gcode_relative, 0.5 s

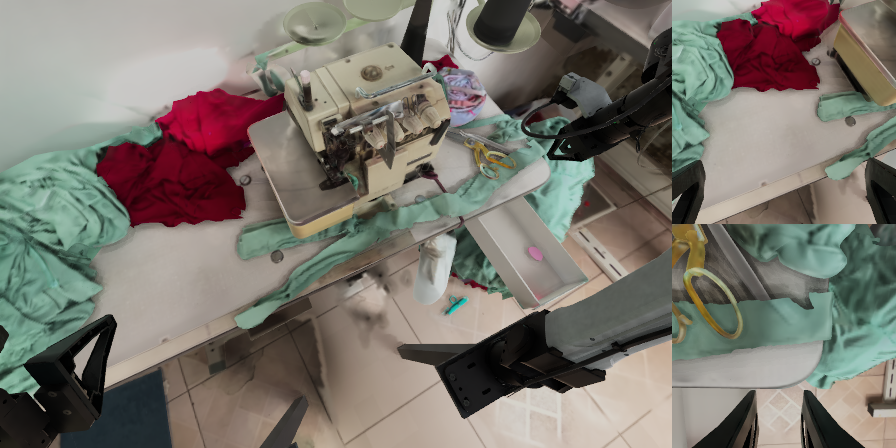R 270 -522 81, 22 -2 -97, 4 -100 3, 28. L 257 241 270, 71 -26 -65, -33 -94 1, 98. Camera 141 6 548, 34 -15 -93, -42 -91 -1

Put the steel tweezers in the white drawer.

T1 G91 G1 X32.7 Y-7.7 Z1.5 A0.6 B-2.5 C23.3 S27.0
T2 G91 G1 X0.1 Y-0.2 Z0.3 A0.0 B0.0 C0.0 S97.9
